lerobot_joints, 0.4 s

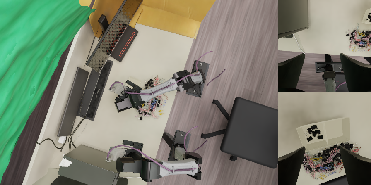R joints 37 122 106 -65 28 50, 375 -17 105, 39 -28 -88, -30 -94 17, 85. L joints 11 87 110 -86 4 9, 282 279 310, 45 1 -89, 2 -100 0, 87. Camera 308 46 1461, 1 -6 -100, -96 -27 0
{"right_j1.pos": 36.8, "right_j2.pos": 122.0, "right_j3.pos": 106.2, "right_j4.pos": -64.8, "right_j5.pos": 27.8, "right_j6.pos": 49.9, "right_grip.pos": 98, "left_j1.pos": 11.3, "left_j2.pos": 86.8, "left_j3.pos": 110.2, "left_j4.pos": -86.5, "left_j5.pos": 4.4, "left_j6.pos": 8.9, "left_grip.pos": 100}

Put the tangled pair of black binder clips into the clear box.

{"right_j1.pos": 36.7, "right_j2.pos": 119.4, "right_j3.pos": 105.4, "right_j4.pos": -64.5, "right_j5.pos": 27.7, "right_j6.pos": 48.5, "right_grip.pos": 100, "left_j1.pos": 11.3, "left_j2.pos": 86.8, "left_j3.pos": 110.2, "left_j4.pos": -86.5, "left_j5.pos": 4.4, "left_j6.pos": 8.9, "left_grip.pos": 100}
